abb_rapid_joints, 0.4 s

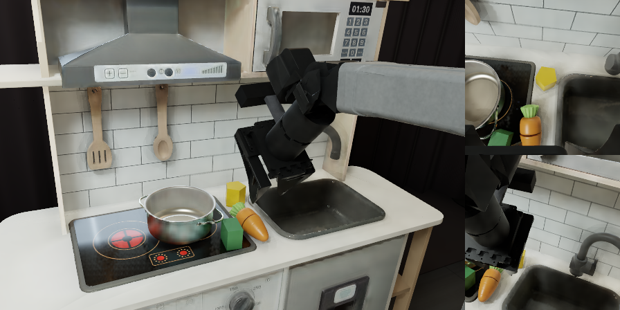R joints 3 90 82 -43 -1 -4, 388 19 80, 63 5 -77, 11 -99 2, 55. Camera -114 342 402, 82 -41 -39, -43 -90 6
MoveAbsJ [2.5,89.6,81.9,-43.1,-1.5,-3.7], vmax, fine, tool0;
g_MoveTo 54.5;

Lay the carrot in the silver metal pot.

MoveAbsJ [2.4,93.7,81.9,-41.2,-4.2,-5.0], vmax, fine, tool0;
